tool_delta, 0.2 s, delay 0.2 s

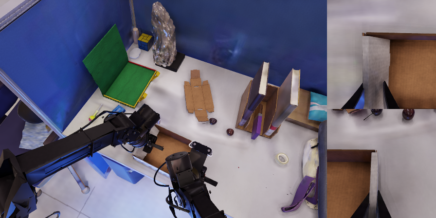R 107 717 211, 30 75 60, 89 0 -45, 9. L -68 708 289, 15 95 28, 89 -1 -45, 26. Camera 747, 0 86 51, 100 0 0

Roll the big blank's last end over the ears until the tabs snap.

R500500500500500500491 L499493504502500500474
